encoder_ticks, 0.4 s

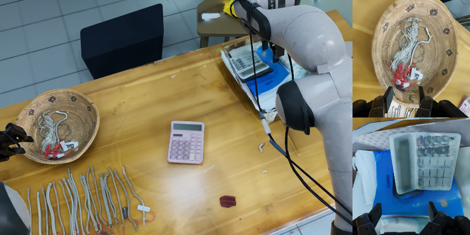R joints -3 59 -20 -56 7 102 -106, 696 -518 114, -23 -11 -97, 97 -6 -23, 78. L joints 4 29 13 -109 -53 125 32, 632 362 127, 18 -53 -83, 27 -78 56, 45. Camera 62 85 1039, 47 -18 -86, -35 -94 0
2018,2716,1820,1407,2131,3205,847,78,2090,2383,2197,812,1444,3475,2415,45

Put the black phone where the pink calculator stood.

2015,2718,1824,1410,2128,3209,845,78,2090,2383,2197,812,1444,3476,2415,45
